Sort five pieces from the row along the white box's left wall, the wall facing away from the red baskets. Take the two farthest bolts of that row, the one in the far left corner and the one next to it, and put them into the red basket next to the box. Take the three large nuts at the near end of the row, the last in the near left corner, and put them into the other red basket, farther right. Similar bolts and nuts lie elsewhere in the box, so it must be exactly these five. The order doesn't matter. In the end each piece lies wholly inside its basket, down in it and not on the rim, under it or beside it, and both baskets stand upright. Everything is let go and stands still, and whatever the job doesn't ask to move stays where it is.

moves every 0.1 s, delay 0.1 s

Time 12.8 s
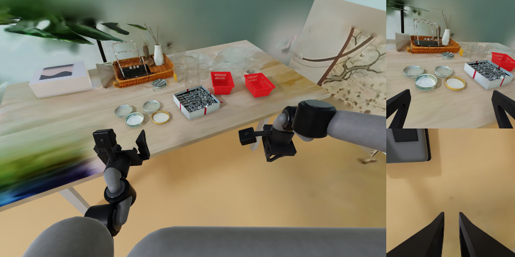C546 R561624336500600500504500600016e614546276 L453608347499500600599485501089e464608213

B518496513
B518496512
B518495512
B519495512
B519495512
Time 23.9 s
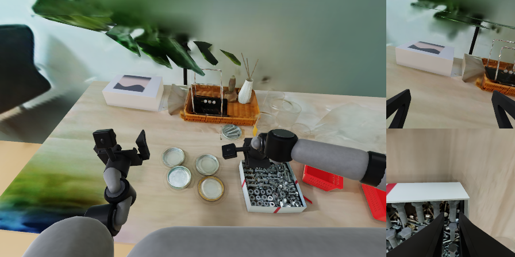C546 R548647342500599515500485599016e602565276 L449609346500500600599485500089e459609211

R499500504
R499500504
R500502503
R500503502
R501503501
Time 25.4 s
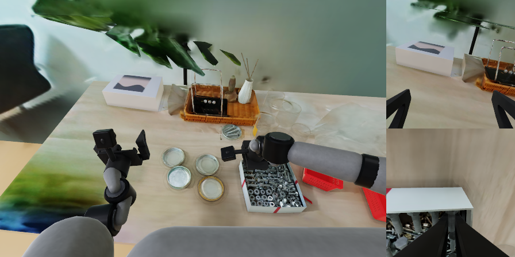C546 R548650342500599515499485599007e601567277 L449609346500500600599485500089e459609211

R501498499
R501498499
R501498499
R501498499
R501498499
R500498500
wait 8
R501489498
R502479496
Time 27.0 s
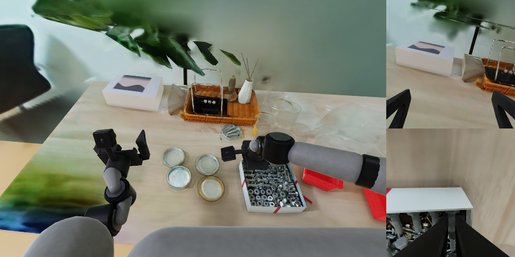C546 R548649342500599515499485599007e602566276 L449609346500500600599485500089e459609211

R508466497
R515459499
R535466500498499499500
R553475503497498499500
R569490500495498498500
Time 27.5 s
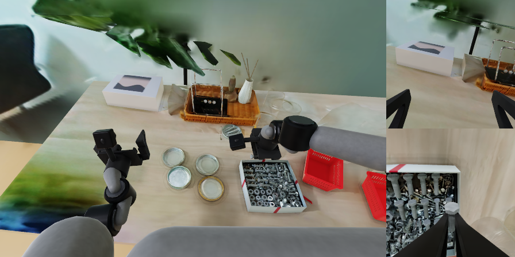C546 R555633342498599515498485599007e608555273 L449609346500500600599485500089e459609211

R571499497493498498500
R573503497493498498500
R574505495492498499500
R571503496493498499500
R569502497493498499500
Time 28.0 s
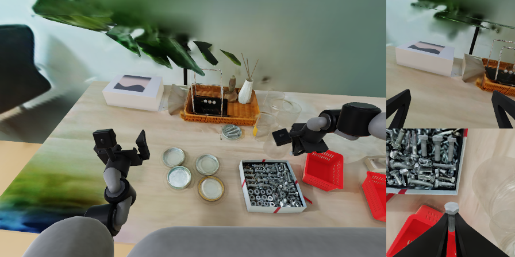C546 R591631343500600505492495600007e615542263 L449609346500500600599485500089e459609211

R557503496495499499500
R549504496497500500500
R530508495
R521510496
R508508497
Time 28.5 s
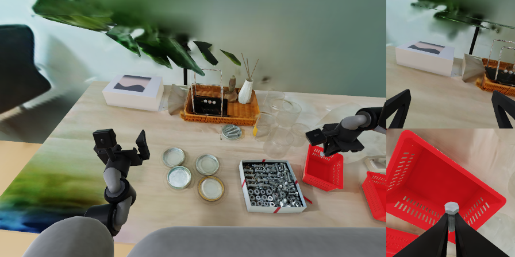C546 R611633343500600501491499600007e616540262 L449609346500500600599485500089e459609211

R503504499
hold
hold
hold
R500512501
R501523502
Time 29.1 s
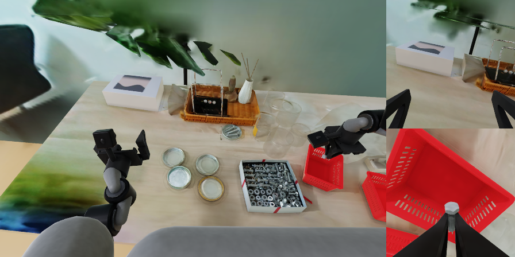C546 R613634342500600500491500600007e616542262 L449609346500500600599485500089e459609211

R500539499
R498547498
R496539498
R496528498
R498512501500499500513
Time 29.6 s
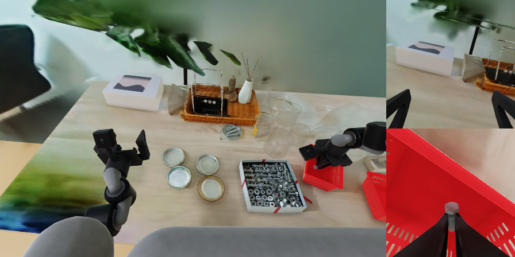C546 R613652342500600500491500600007e614552265 L449609346500500600599485500089e459609211

R501502501500500500513
R501499500500500500510
hold
hold
hold
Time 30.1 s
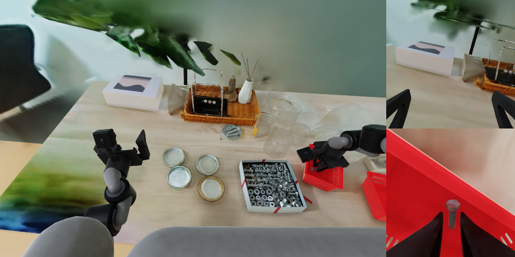C546 R613653343500600500490500600019e614554266 L449609346500500600599485500089e459609211

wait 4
R500490500
R500480500
R499462501
R498450500
R486455498
R474465497499502499500
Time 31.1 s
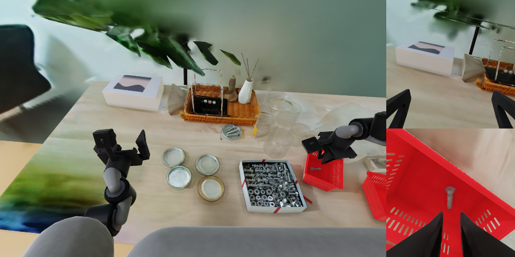C546 R611639343500600501490499599019e615546264 L449609346500500600599485500089e459609211

R451484493498502500500
R438495491499502500500
R432501492499502501500
R431501493499502501500
R433499496500502500500
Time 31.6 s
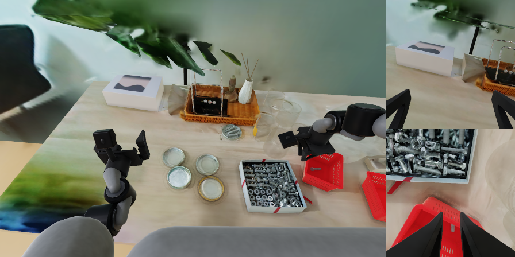C546 R587634341500600500495500600019e614544265 L449609346500500600599485500089e459609211

R430500495500502500500
R431503495
R432504495500501502500
R446510496
R457517496
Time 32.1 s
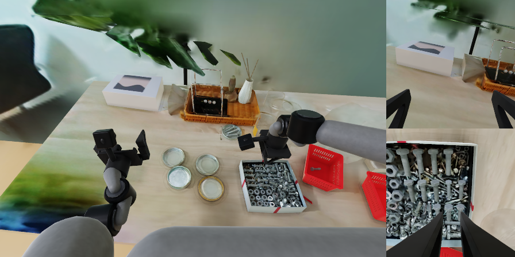C546 R557636339500600500499500600019e607555274 L449609346500500600599485500089e459609211

R478519497
R492519496
R499511497
R500505497
R497501498
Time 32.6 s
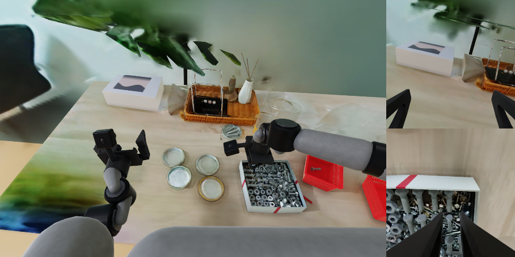C546 R549643338500600500500500600019e602562278 L449609346500500600599485500089e459609211

R498500498
R499500498
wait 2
R500501499
R500502499
R500503500
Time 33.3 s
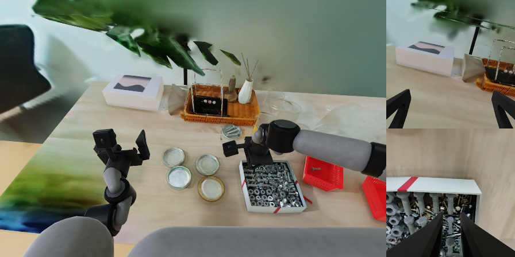C546 R548643338500600500499500600019e602562278 L449609346500500600599485500089e459609211

R500504500
R500506500
R501506500
R500506500
R499506501
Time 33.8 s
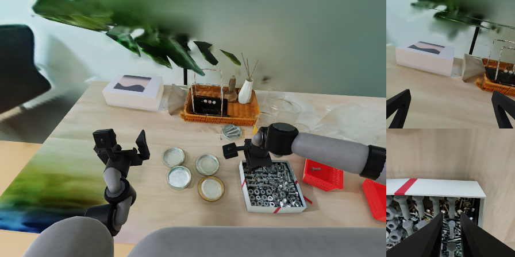C546 R549646338500600500500500600019e602564278 L449609346500500600599485500089e459609211

R499506501
R499505501
R499504501
R499504502
R499503502
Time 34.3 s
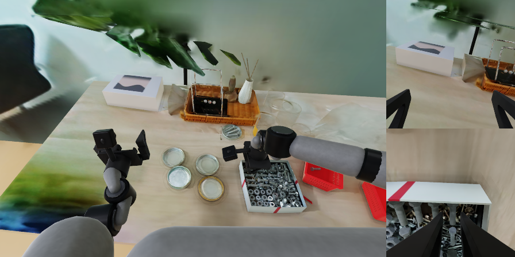C546 R549649337500600500500500600019e601565278 L449609346500500600599485500089e459609211

R500503502
R500501502
hold
R499499502500500500486
R499499502500500500486
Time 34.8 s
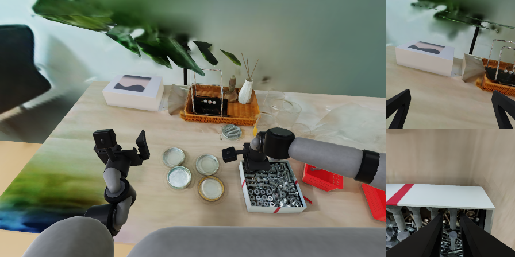C546 R549650338500600500499500600011e601566278 L449609346500500600599485500089e459609211

R500499501500500500494
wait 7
R501490500
R502480500
R506464500
R509454501
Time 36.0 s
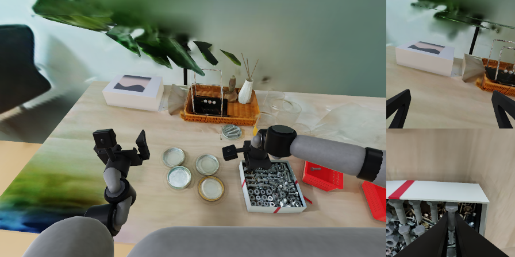C546 R549646338500600500499500600007e602563277 L449609346500500600599485500089e459609211

R527461499500491499500
R542472500501482500500
R553485497500476499500
R555494496500474499500
R553497497500473499500
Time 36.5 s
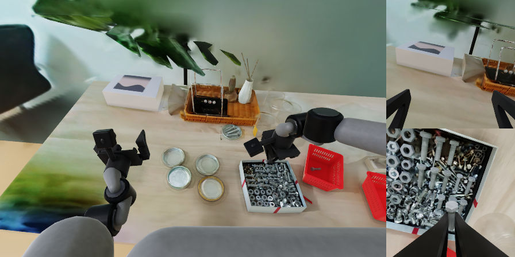C546 R566633336499600499465501594007e612546268 L449609346500500600599485500089e459609211

R555497498501474499500
R555498497501474499500
R553499497501473499500
R552500497500473499500
R551500497500473500500
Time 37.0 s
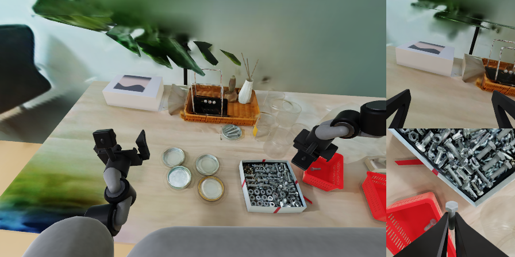C546 R589632335500600500428500569007e615538263 L449609346500500600599485500089e459609211

R547500497500481500500
R541502497500489500500
R524506499500495501500
R513509500
R500507501
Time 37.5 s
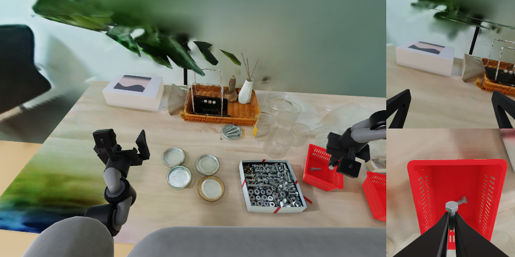C546 R611633334501600499413501550007e616540263 L449609346500500600599485500089e459609211

R497502501
R498499502
R498498502
R499498502
R499498502
R499499502
R499499501
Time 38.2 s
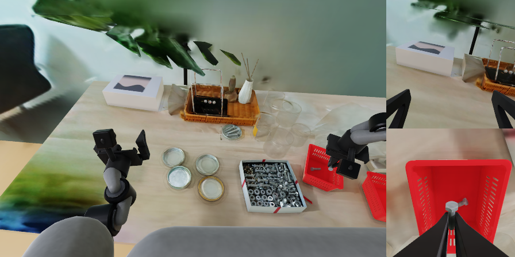C546 R611635334500600500413501550007e616542264 L449609346500500600599485500089e459609211

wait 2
R498511500
R498522500
R498538498
R500545498
R499537500
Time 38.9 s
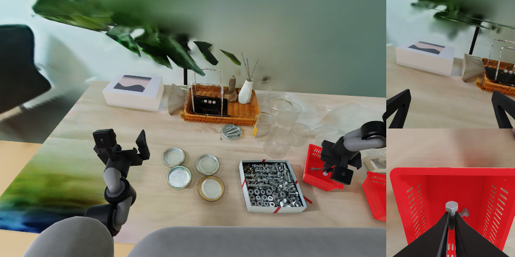C546 R610644334500600500412500548007e615547265 L449609346500500600599485500089e459609211

R498526500
R500511503501501500513
R502502503501501499513
R502499503501501499510
R503499502
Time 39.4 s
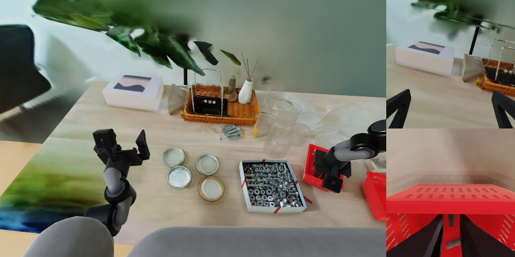C546 R609654333499600499412500548018e613554267 L449609346500500600599485500089e459609211

R503499502
R502499502
R502499502
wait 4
R500489500
R500479500
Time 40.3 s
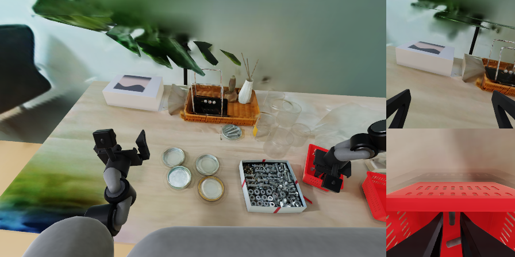C546 R610654334500600500413500549019e613553267 L449609346500500600599485500089e459609211

R499460500
R499449499
R486454494501496500500
R473464490501493501500
R452483480500488504500
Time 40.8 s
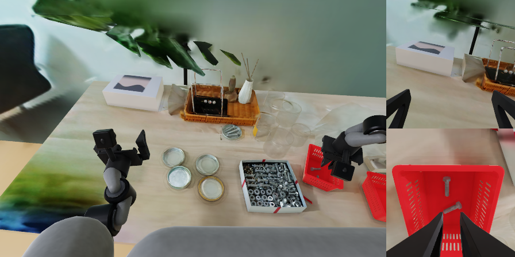C546 R606635334500600502412499547019e616541263 L449609346500500600599485500089e459609211

R442495476500485506500
R438500475501483506500
R439501477501483506500
R438501476501483506500
R437502476501483506500
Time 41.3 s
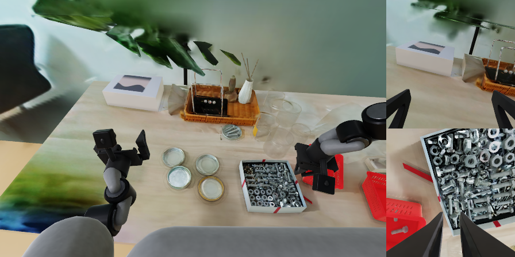C546 R576633323491600502402490519019e616539261 L449609346500500600599485500089e459609211

R434505475500484507500
R437507476500485506500
R450515480499491504500
R460520483499496502500
R478521489
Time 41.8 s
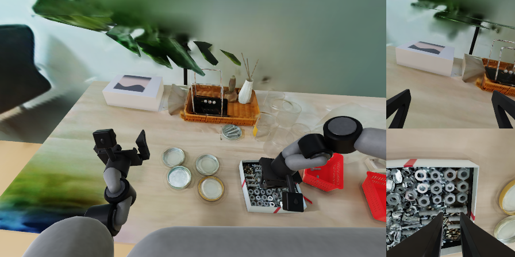C546 R551637316482598501402482500019e615546263 L449609346500500600599485500089e459609211

R489519491e497520500
R496510496e499512498
R499504497
R500500498
hold
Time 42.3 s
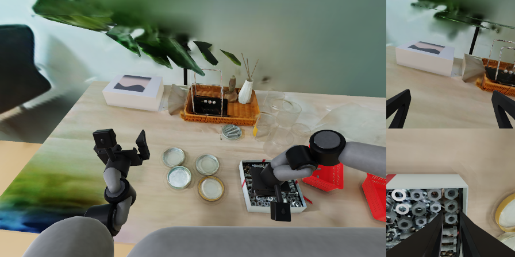C546 R546643313482598500402482500019e613554264 L449609346500500600599485500089e459609211

hold
hold
hold
hold
R500498499
R499499499
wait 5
R500500499
R500502499
R500504499
R500505500
R501506500
R501506500
R500504500
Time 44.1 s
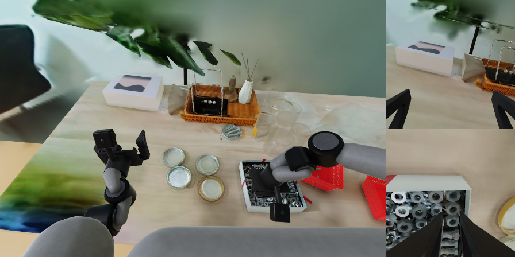C546 R546645313483598500402483500019e613555264 L449609346500500600599485500089e459609211

R498503500
R496502501
R495502501
R495503500
R496504500
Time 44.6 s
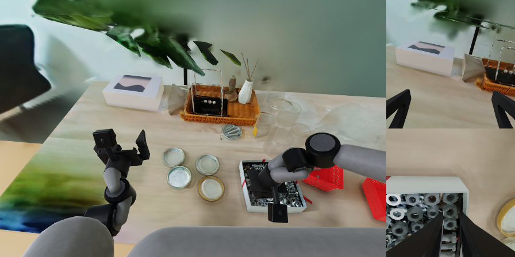C546 R545646313482598500402482499019e613556265 L449609346500500600599485500089e459609211

R496505499
R497506498
R497506498
R497505498
R497504499
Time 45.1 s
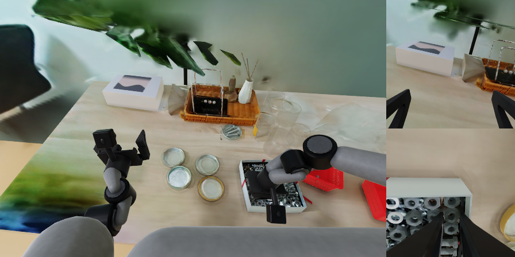C546 R545648313483599500401483499018e612558265 L449609346500500600599485500089e459609211

R497503499
R497502499
R497501499500501501491
R497500499500501502491
R498500499500501501494
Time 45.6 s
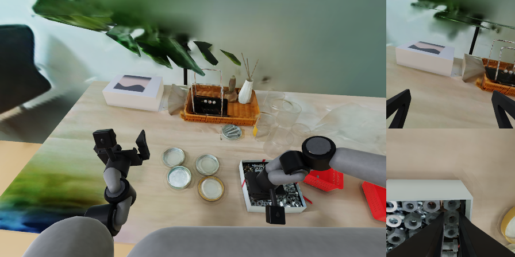C546 R545649313483599500401483499015e612559265 L449609346500500600599485500089e459609211

R499500499500500501495
R499500500500500500495
R499500500500500500504
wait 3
R501489500
R503479500
R510463500
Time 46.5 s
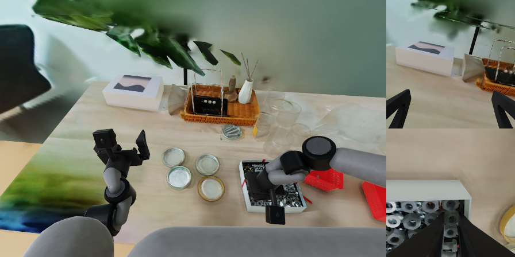C546 R545648313482598500402482500015e612557264 L449609346500500600599485500089e459609211

R516453502
R540464503500505499500
R558476504500509498500
R566490502498519496500
R561496501497527496500
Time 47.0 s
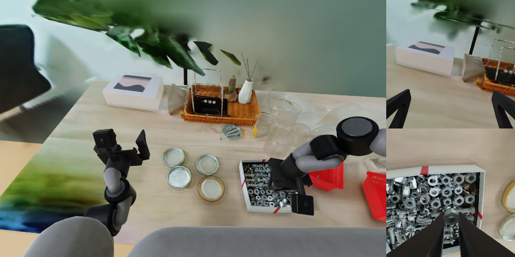C546 R559633313482598500402482508015e617540259 L449609346500500600599485500089e459609211

R555498503498532497500
R554498500497532497500
R553498500497531497500
R553497502498531496500
R553498502497532497500
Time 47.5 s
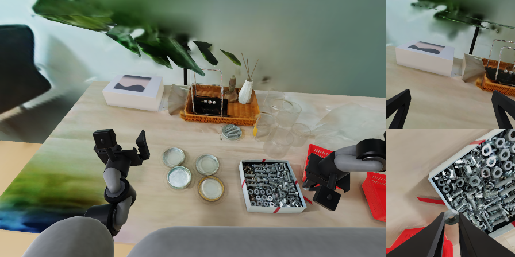C546 R584633314487599504419487557015e617527251 L449609346500500600599485500089e459609211

R552498500497532497500
R553498501497531496500
R551498500497531497500
R553498500497531497500
R553497499496531496500
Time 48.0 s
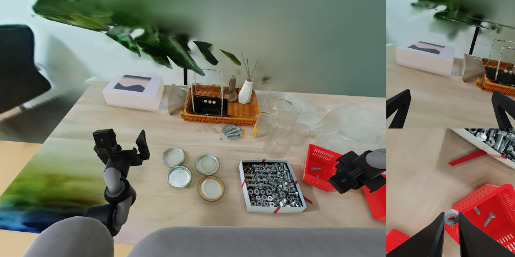C546 R611633315493600505465493593015e616522249 L449609346500500600599485500089e459609211

R552497499496532496500
R551497500497532497500
R554497502497530497500
R557496504498528497500
R552498503499518498500
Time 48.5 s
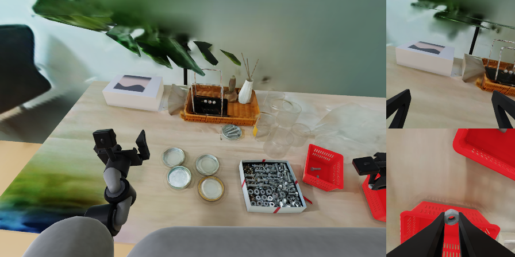C546 R635632315499600501513499599015e617523250 L449609346500500600599485500089e459609211

R547502499498509500500
R530506499499503501500
R517509500
R503508500
R500503501
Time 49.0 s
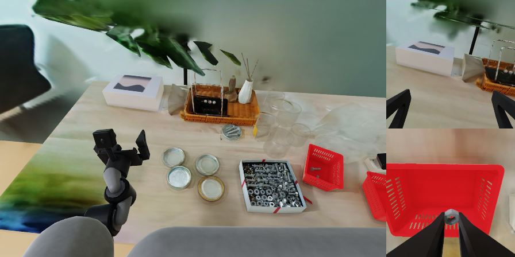C546 R652634315500600500526500596015e618529253 L449609346500500600599485500089e459609211

R501498501
R502497500
R502497501
R502497501
R502497500
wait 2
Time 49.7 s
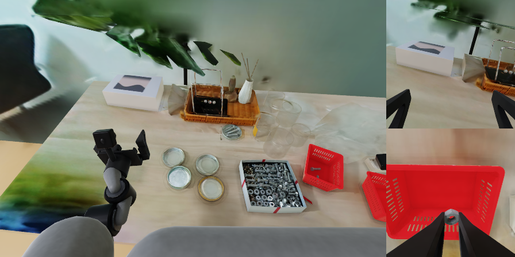C546 R652635316500600500526500597015e618532254 L449609346500500600599485500089e459609211

hold
R500511500
R500523500
R499538500
R496547500
R496539500
R496529500
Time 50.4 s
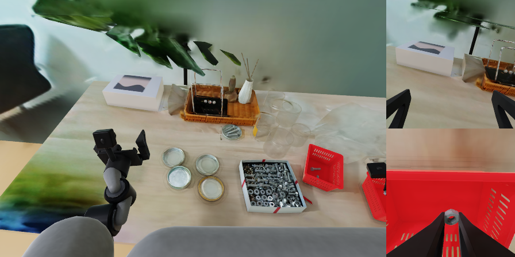C546 R653648315501600499526500597015e618540256 L449609346500500600599485500089e459609211

R498512502501500500514
R500503503501500500512
R500500502500500500509
hold
hold
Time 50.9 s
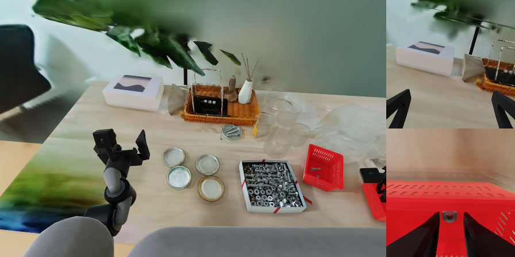C546 R653653316500600500526500597027e618544257 L449609346500500600599485500089e459609211

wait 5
R500489499
R500479499
R499461500
R500448501
R485452502
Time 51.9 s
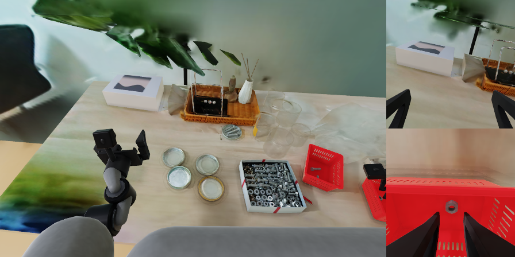C546 R651645316499600499525501597027e618538256 L449609346500500600599485500089e459609211

R472462501
R449482499501499502500
R438493500501499503500
R434498500501499504500
R435497502502499504500
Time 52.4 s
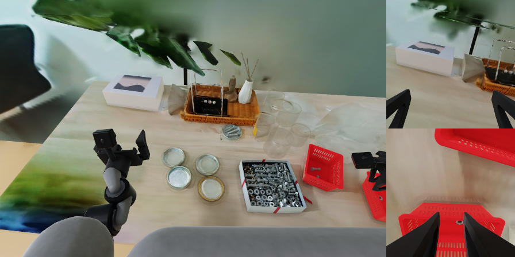C546 R630634316498600499524501597027e617525251 L449609346500500600599485500089e459609211

R436497501502499504500
R435498500502499504500
R434499501502499504500
R430500502501499505500
R429500501501498505500
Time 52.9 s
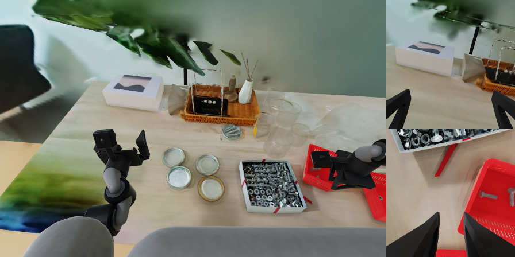C546 R600634316492600501522500598027e616525251 L449609346500500600599485500089e459609211

R430499501501498505500
R430499500501498505500
R429500500501498505500
R429502499501498505500
R430504499501499504500
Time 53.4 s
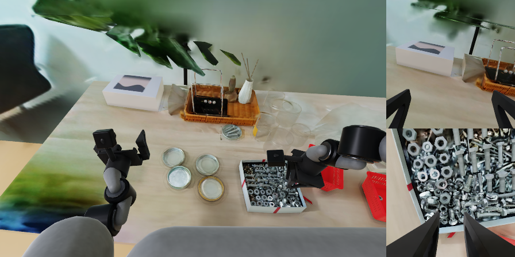C546 R567634318486599503520500598027e616536258 L449609346500500600599485500089e459609211

R444512498
R454520495
R476521496e489520515
R491520497e492509509
R499509499
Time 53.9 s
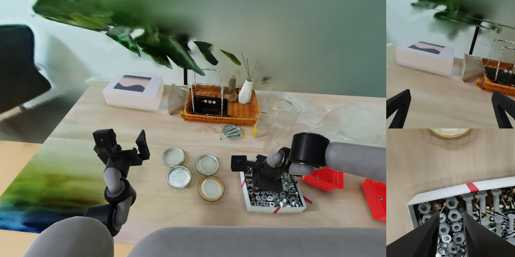C546 R546642317483599503519500598027e611552268 L449609346500500600599485500089e459609211

R498500502
R497497501
R498497500
R498497500
R498498499
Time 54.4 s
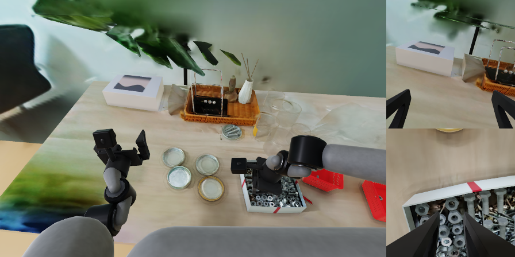C546 R547644317484599503520500598027e610553269 L449609346500500600599485500089e459609211

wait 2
R499500498
R499500499
R498502500
R498504500
R498506499
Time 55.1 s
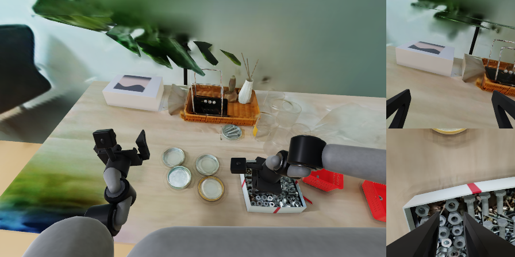C546 R546643317483598504519500598027e610553269 L449609346500500600599485500089e459609211

R501508499
R501509499
R501508500e498500503
R501505500e498498503
R501501500
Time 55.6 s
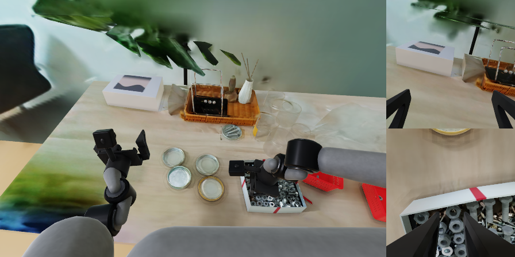C546 R546647316483598502519501598027e609554270 L449609346500500600599485500089e459609211

R501499504
R501500502
R501500502
R501500502
hold
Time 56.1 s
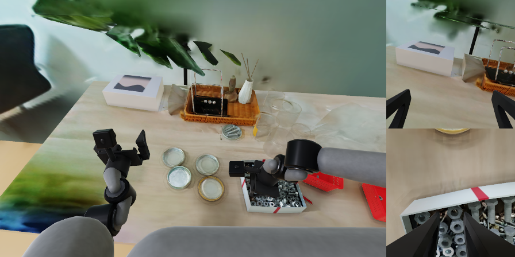C546 R546647317483598503519500598027e609554270 L449609346500500600599485500089e459609211

hold
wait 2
R501500501
R501502501
R502503501
R501503501
